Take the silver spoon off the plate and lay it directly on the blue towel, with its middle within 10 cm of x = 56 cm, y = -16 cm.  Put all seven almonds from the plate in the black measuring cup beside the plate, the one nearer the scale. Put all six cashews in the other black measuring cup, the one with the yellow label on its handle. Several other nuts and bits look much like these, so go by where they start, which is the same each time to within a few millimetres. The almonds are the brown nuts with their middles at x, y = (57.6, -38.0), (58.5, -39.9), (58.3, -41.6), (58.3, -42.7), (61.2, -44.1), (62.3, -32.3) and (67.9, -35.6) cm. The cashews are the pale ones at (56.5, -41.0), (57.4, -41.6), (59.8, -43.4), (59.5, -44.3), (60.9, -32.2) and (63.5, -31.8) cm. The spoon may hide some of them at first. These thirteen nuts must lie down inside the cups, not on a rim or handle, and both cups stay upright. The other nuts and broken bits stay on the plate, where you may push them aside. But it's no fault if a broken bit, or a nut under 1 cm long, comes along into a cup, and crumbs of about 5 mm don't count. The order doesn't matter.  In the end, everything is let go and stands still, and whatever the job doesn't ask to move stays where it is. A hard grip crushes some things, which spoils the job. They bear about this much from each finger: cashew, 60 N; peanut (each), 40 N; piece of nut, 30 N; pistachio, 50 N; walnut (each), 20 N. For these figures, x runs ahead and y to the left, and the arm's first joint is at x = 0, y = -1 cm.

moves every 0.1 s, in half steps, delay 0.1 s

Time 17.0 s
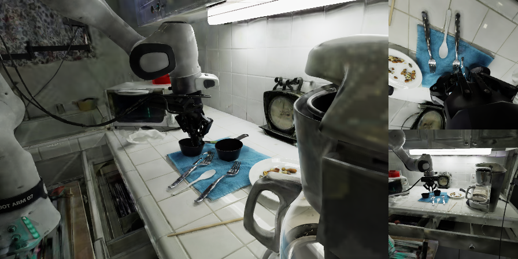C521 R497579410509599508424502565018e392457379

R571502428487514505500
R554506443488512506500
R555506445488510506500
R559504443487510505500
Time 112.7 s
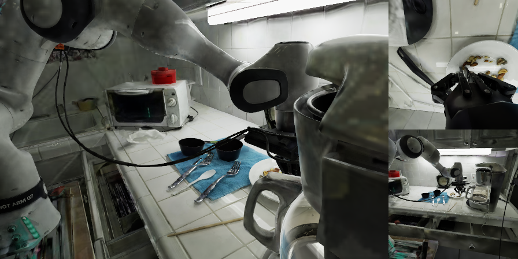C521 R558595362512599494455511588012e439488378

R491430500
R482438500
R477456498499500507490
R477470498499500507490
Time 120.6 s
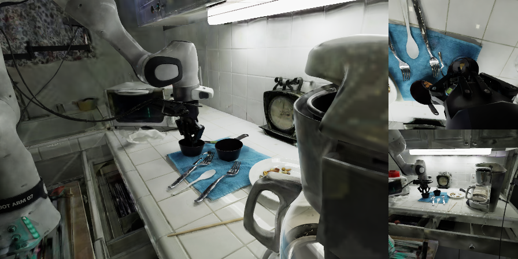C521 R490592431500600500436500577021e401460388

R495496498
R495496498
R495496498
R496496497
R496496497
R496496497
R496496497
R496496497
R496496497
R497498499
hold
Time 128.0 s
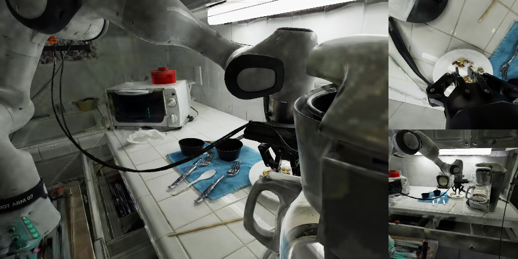C521 R551590367504600505422500562034e436483376

R496498500
R496498500
R496498500
R496498500
R496498500
R496498500
R496498500
R496498500
R496498500
R496498500
R496502502
R496504502
R499510503
R501516502
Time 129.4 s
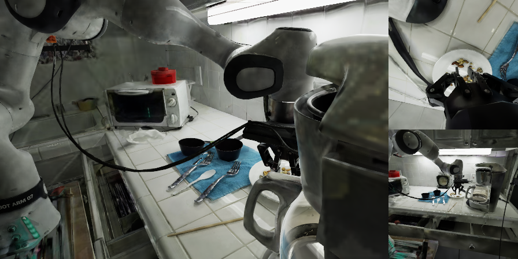C521 R550590367504600505422500562034e436483376

R503518501
R506522499
R508520498
R511522499
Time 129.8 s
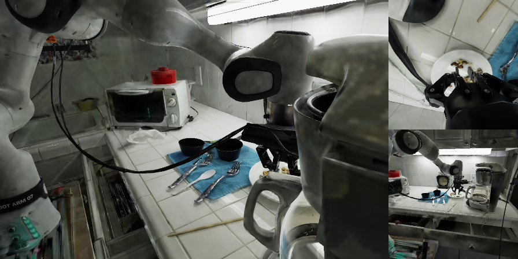C521 R549592368504600506422499562034e436483376

R513526498
R513524498
R513522498
R513520498
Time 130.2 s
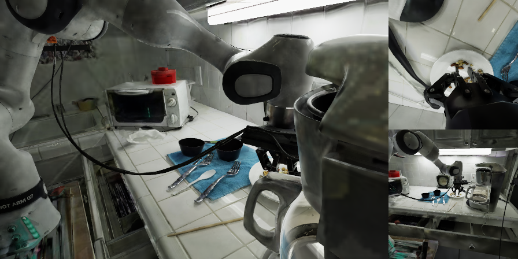C521 R549593368504600506422499562034e436484376

R513516498
R513514498
R513510498
R513506498
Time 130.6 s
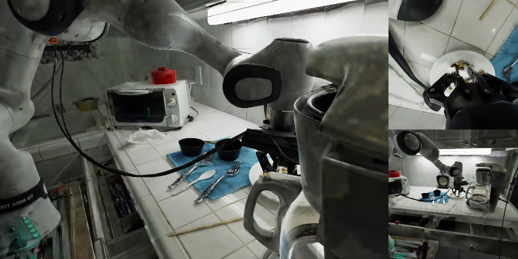C521 R549595368504600506422499563034e437484376

R513506498
R513506498
R513506498
R511504499
R507504501
R504500500
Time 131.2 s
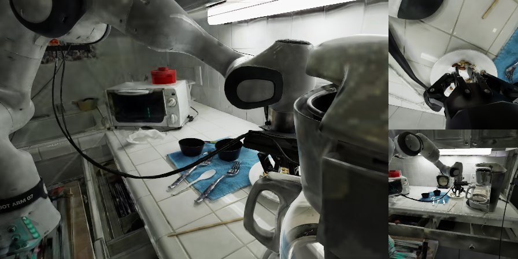C521 R551596368504600505422500562034e437485376

hold
hold
R496496500
R496498500
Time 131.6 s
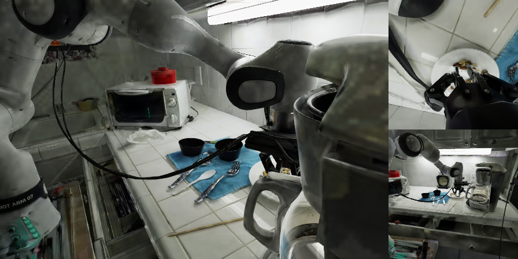C521 R552596368504600505422500562034e438486376

R496498500
R496498500
R496498500
R494498501
R494498501
R494498501
R494498501
R496498500
R496498500
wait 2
R498502501
R498506501
R498510501
R498514501
R498514501
R500514500
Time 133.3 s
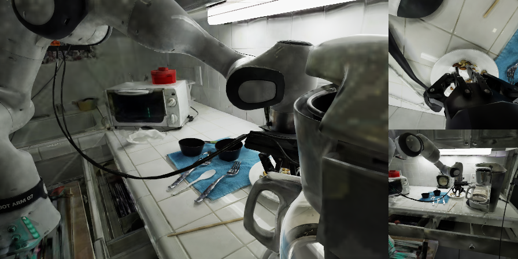C521 R551596368504600505422500562034e438486376

R500514500500500500466
R502514499499500498466
R502516499499500498469
R502516499499500498480
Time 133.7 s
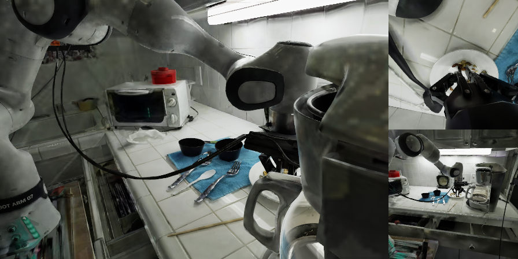C521 R551596368504600505422499562019e438486376

R502516499499500498482
R502516499499500498482
R502512499499500498482
R502510499
R502490499
R502470499
R502448499
R502428499
R500430500
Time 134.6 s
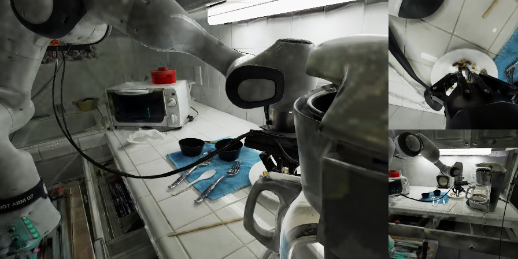C521 R551594368504600506422500562018e437485376

R497440499
R495462496
R497480495
R497488495
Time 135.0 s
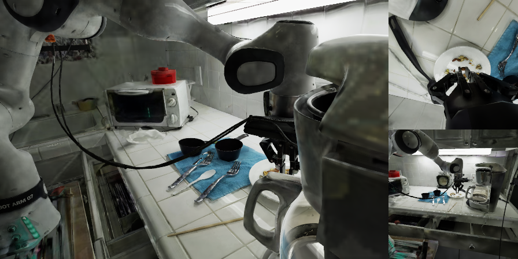C521 R551587368505600507422500562018e435482376

R496492493
R498492492
R499492494
R499490494
R501492493
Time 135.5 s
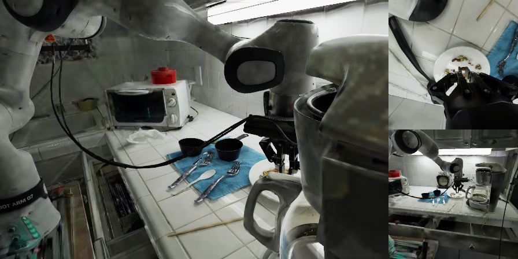C521 R551587368505600507422499562018e435482376

R499492494
R500496496
hold
hold
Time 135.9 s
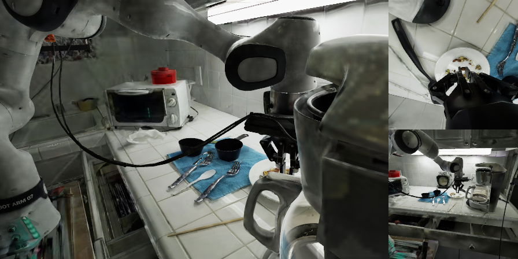C521 R551586367504600506421500562018e435482376

hold
hold
R497494508500502500490
R494486514500504500490
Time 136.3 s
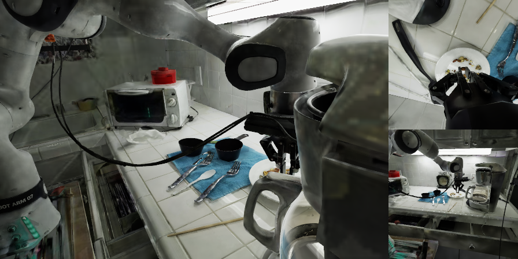C521 R551586367504600505422500562018e435482376

R481476537501512502490
R467468558499518503490
R467474550499516503490
R456484559499516503490
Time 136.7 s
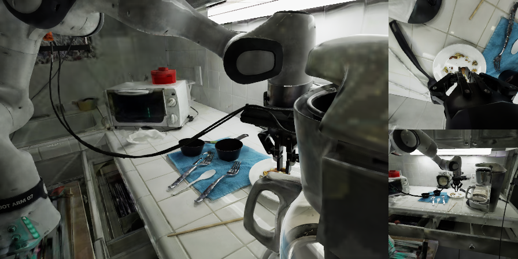C521 R550582373504600505426500567018e433481378

R448494565499516503490
R442502568499518503490
R440504576498518501490
R442502579497520499490
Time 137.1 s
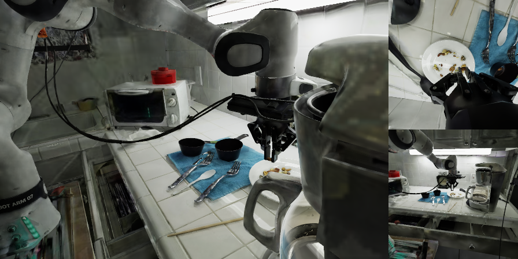C521 R544581383501600504432498573018e429477381

R445502577499520498490
R447502576498520496490
R449504576498520496490
R450504573498520496490
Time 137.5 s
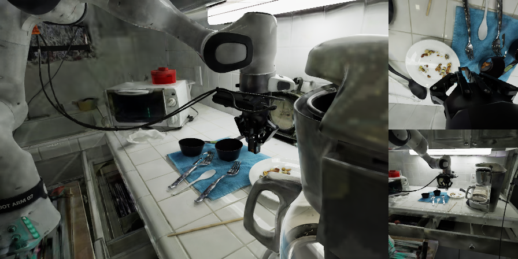C521 R536580396499600503440497580018e425473385

R451504576499520494490
R451504576499520494490
R452502574499518494490
R454502573500522496490
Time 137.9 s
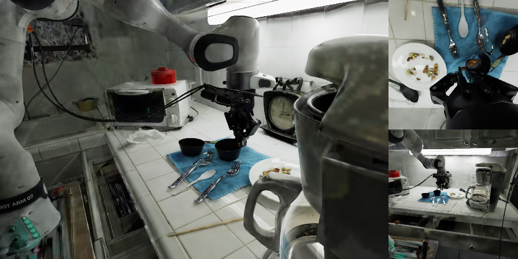C521 R529581408499600501448498585018e420471388

R457502569500522496490
R469504549500518496490
R480514531500518496490
R490526516500522496490
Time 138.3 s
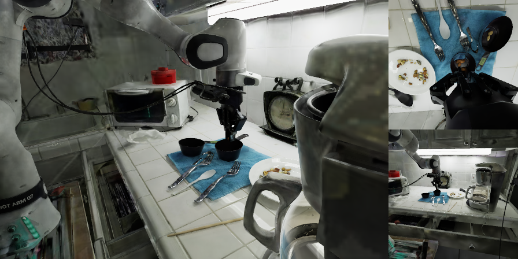C521 R523580419498600500457499590018e417469391

R496538506500518496490
R501542502500512496490
R505544502500506496490
R508542503499504494490
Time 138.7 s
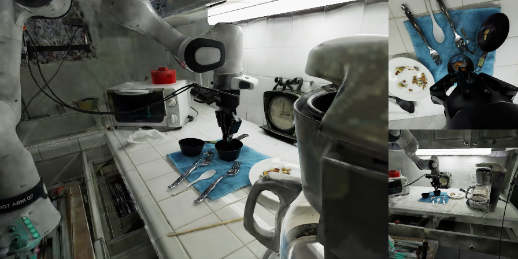C521 R521583419497600500465499594018e417469391

R511538503501502493490
R509536504501502493490
R509534504
R509532504
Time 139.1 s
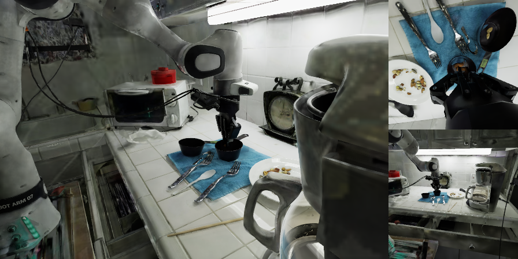C521 R521587419498600499467500594018e418470392

R510530506
R510524506502500495514
R510520506502500495508
R510516506502500495508
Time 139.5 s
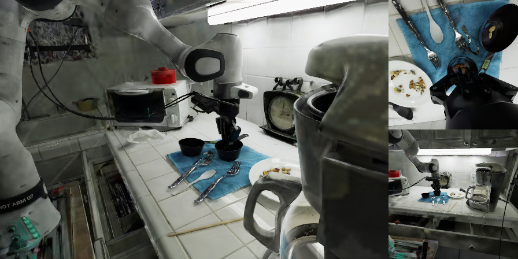C521 R521590419498600499467500594022e419471392

R510514506
R510514506
R505512506
R502510504
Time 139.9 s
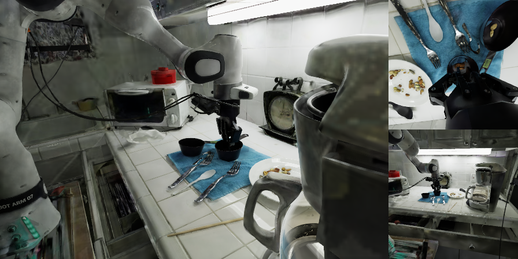C521 R522590419499600499467500594026e419471393

R501504502
hold
hold
hold
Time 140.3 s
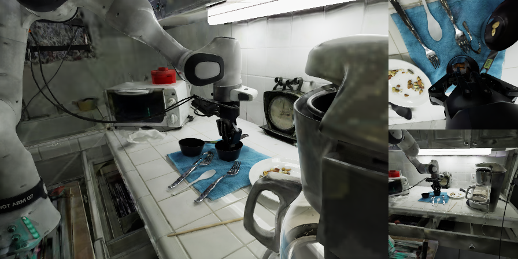C521 R522592420500600499467501594026e419471393

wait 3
R498488501
R498478501
R499452503
R498426501500504500500
R497428495496512500500
R495440489490518498500
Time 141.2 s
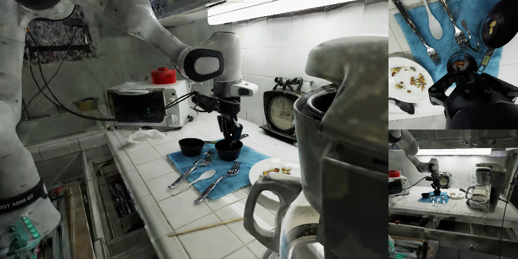C521 R524587420502600500468500595026e418470392

R504464460487522497488
R514482435483524497488
R523494412483524497491
R529496402485522497500
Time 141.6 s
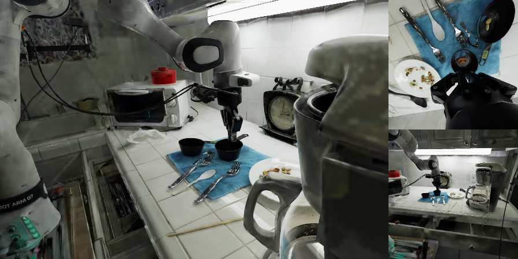C521 R526581416505600497480504598014e416468391

R532498405487518496500
R538500407487518496500
R542502407488516495500
R548502408487516493500
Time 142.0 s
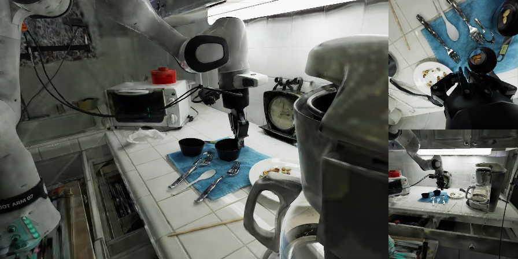C521 R529580402507599492491509599014e416468390

R551504407487516493500
R553504406487516493500
R554504407487516493500
R556504407487516493500
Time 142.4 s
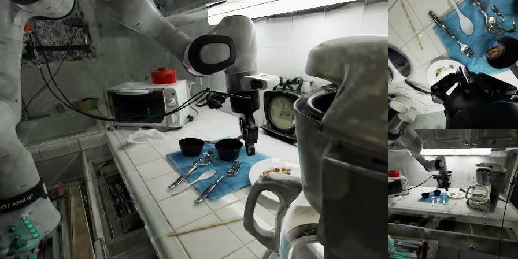C521 R535580389509599488500512599014e419469388

R557504406487516493500
R556506407487516493500
R556506407488518490500
R555508409488518490500
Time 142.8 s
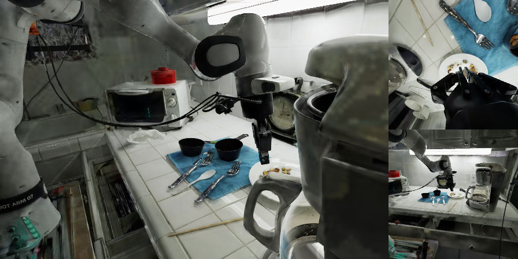C521 R541580376512598484510515598014e422472387

R551508415488516490500
R549518432487514493500
R545524448488512495500
R541528461489508497500
